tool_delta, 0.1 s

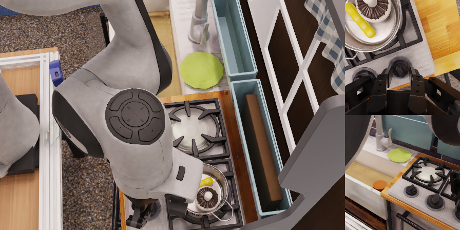R -46 767 239, -1 100 0, -26 -1 -97, 30. Camera 803, 0 88 48, 100 0 0

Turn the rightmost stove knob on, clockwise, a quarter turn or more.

R499498498500501500485
